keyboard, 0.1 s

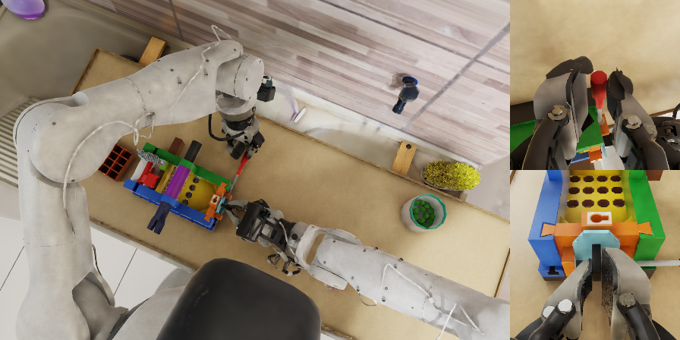R -53 980 124, -87 25 43, 44 -1 90, 6. L -18 994 253, 11 93 -35, 88 -25 -41, 11. Camera 1060, 0 98 21, 100 0 0

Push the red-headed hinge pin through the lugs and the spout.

R> x6 L> a1 r1 s1 x11
